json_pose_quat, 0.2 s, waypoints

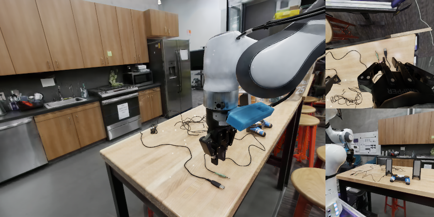R 321 208 101, 0 0 -100, 1 100 0, 30. Camera 62 558 399, 80 -52 -30, -56 -82 -8
{"arm": {"position": [0.321, 0.208, 0.101], "rotation": [0.002, -0.003, -1.000, 0.000], "gripper": 0.030}}

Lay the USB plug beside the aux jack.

{"done": true}
